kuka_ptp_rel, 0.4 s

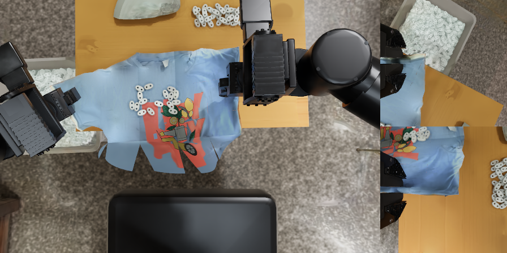R joints -75 -39 82 -97 -161 34 -82, 415 -97 154, 1 5 -100, 1 -100 -5, 9. L joints -68 71 -86 -125 141 2 76, 399 282 135, 25 15 -96, 47 -88 -1, 9. Camera 307 -5 907, 4 1 -100, -1 -100 -1

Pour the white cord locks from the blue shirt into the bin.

R: PTP_REL {A1 -4.27, A2 4.82, A3 5.13, A4 -0.90, A5 -2.05, A6 -6.26, A7 2.62}
R: GRIP(0.0)
L: PTP_REL {A1 0.55, A2 6.91, A3 -0.20, A4 0.49, A5 -0.45, A6 4.42, A7 -5.33}
L: GRIP(0.0)
